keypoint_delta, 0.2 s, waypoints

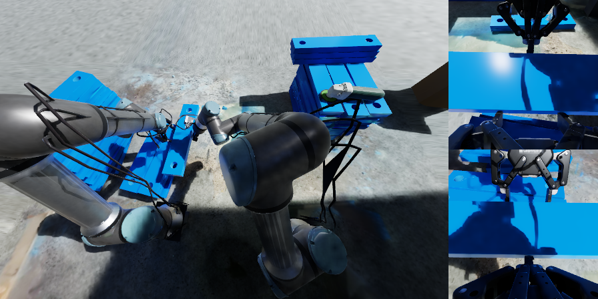R -233 745 431, -50 87 4, 11 1 99, 0. L -365 756 448, 49 87 -7, -11 -2 -99, 88. Camera 940, -5 91 41, 100 5 0

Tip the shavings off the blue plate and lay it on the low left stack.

R493498496498498498499498507 L498498498501502502503499502
